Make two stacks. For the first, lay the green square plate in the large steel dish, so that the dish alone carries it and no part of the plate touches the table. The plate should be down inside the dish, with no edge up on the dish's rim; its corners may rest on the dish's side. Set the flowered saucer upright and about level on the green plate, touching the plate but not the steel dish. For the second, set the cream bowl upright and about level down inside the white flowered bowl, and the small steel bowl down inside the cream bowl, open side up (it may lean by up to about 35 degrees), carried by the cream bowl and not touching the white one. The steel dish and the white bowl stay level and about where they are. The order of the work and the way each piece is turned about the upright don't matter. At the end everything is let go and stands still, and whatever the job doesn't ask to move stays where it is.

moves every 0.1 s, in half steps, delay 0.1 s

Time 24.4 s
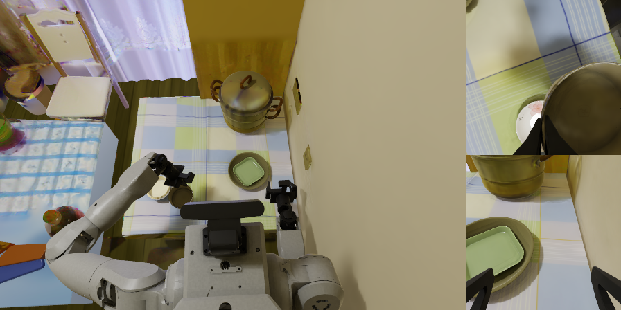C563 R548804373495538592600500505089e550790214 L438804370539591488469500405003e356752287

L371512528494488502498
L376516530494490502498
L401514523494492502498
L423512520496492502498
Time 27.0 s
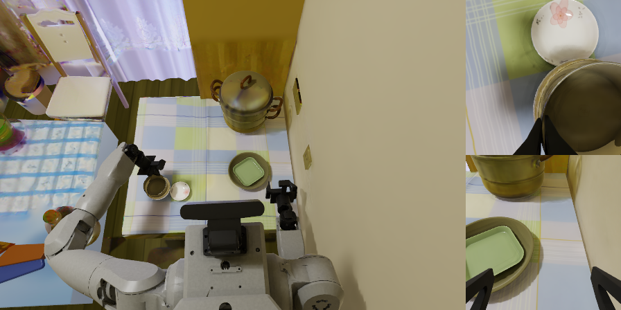C563 R548804373495538592600500505089e550790214 L404820388539591487480495402003e357750292

L506514496498500502518
L504506496500500500514
L502506498
L502506498
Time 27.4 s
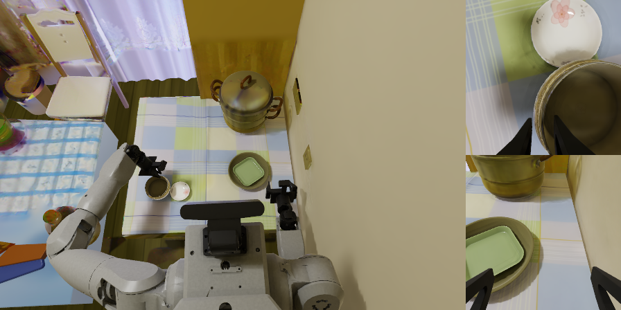C563 R548804373495538592600500505089e550790214 L405821388539591486480494402020e357751292

L504508496
L502506496
L500504498
hold
hold
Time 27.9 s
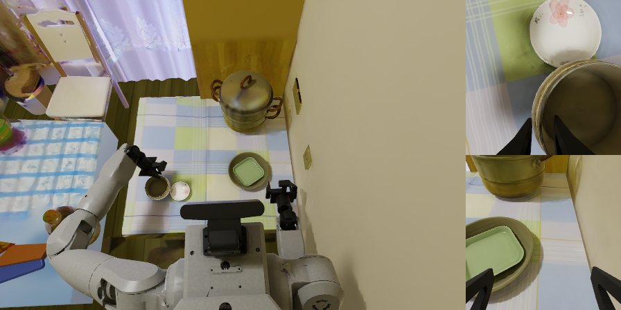C563 R548804373495538592600500505089e550790214 L405822387539591486480494402020e357751292

hold
L492480504
L484458507
L480446505506500500500
L478438507510498500500
L503458476520496499508
L516484469516496499508
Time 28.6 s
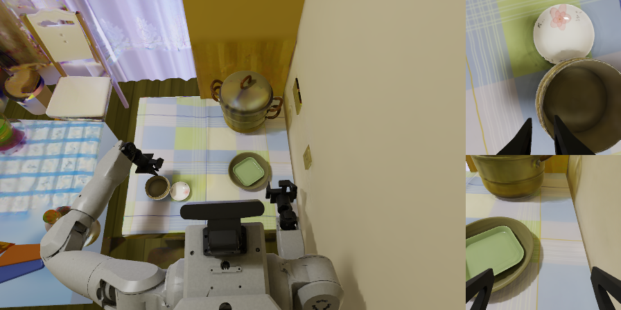C563 R548804373495538592600500505089e550790214 L404812389540591492480500402021e354747289

L533500437516498499505
L522508451512498501500
L531508437516500501500
L520506455520496501500
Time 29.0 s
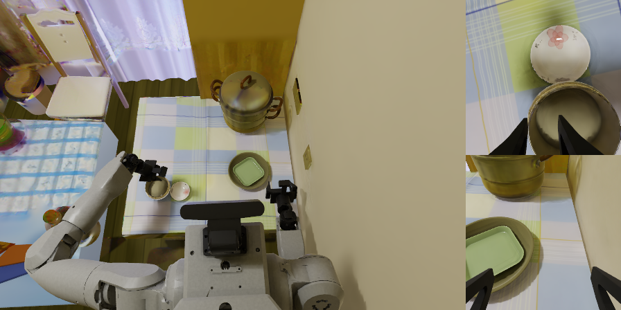C563 R548804373495538592600500505089e550790214 L410811381541591505482514403027e348742279

L527510437522500501500
L527514441518500501500
L521526433522500505500
L515522447520500505500
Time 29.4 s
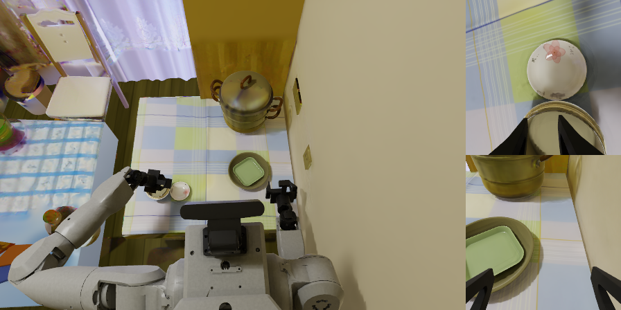C563 R548804373495538592600500505089e550790214 L417812373541588522484531406027e343736269

L515532435520502505500
L510528450518502503500
L507542440520504505500
L505554440528504507500
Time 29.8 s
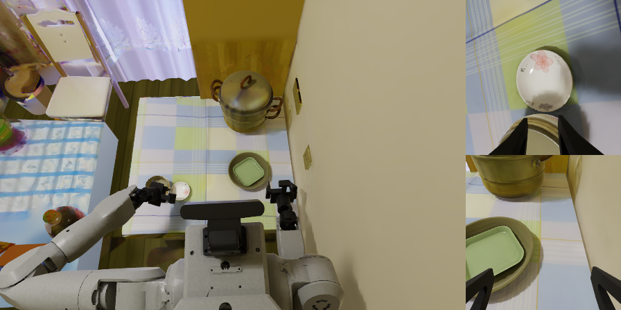C563 R548804373495538592600500505089e550790214 L420817364539584537482546413027e340731261

L504556456518502507500
L509552472
L510528508
L511514525
